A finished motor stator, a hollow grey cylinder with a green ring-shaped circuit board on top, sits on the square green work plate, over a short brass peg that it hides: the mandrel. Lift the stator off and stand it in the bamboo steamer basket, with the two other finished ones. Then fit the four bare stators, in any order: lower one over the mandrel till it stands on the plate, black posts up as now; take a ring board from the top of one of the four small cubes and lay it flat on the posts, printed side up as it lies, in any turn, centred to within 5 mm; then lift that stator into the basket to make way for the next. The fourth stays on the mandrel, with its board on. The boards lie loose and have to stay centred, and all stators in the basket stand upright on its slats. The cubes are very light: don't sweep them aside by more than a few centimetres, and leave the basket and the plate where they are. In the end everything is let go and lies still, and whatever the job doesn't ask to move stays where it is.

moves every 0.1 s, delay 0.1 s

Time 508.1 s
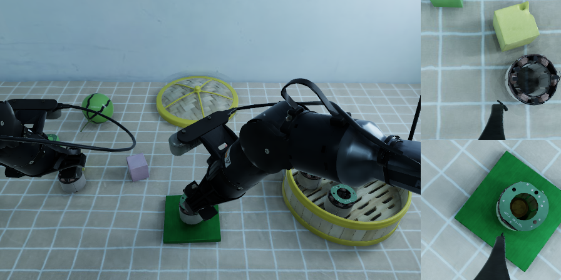C542 R498605334470588536574498568063 L431609352499588548600502498064

R498500501
hold
hold
hold
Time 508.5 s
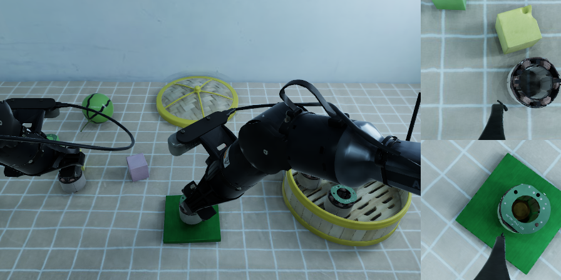C542 R498605334469588536574498568063 L431608352500587549600501499064

hold
R495509502 L501508504
R489518504500498500500 L502517508
R485524505 L503522511
R486524506 L502522512
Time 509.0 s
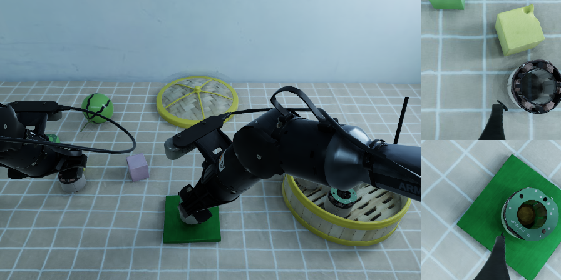C542 R495609335469588536573498569063 L431613354500587548600501499064

R488520506 L502518511
R492511504 L502509508
R494509504 L501506507
R496508504 L502505507
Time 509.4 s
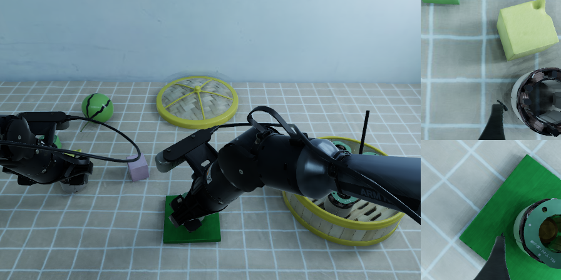C542 R492616337469588535572498570063 L431619356500588548600501500064

R496508505 L502506507
R497508505 L502506506
R497507504 L502505506
R497507504 L502505506
